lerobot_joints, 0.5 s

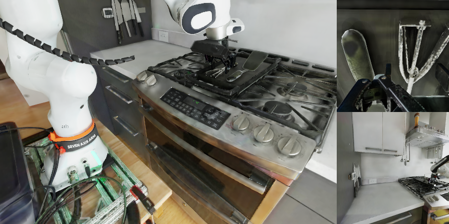R joints 24 7 -38 -128 20 153 -31, 606 -148 80, 36 0 -93, -1 100 -1, 66. Camera -56 -513 371, 55 60 -59, 73 -69 -2
{"j1.pos": 23.8, "j2.pos": 6.5, "j3.pos": -38.4, "j4.pos": -127.5, "j5.pos": 19.7, "j6.pos": 153.0, "j7.pos": -30.7, "grip.pos": 75}

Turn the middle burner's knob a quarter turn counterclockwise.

{"j1.pos": 24.1, "j2.pos": 5.1, "j3.pos": -38.8, "j4.pos": -127.7, "j5.pos": 17.8, "j6.pos": 151.9, "j7.pos": -29.3, "grip.pos": 75}
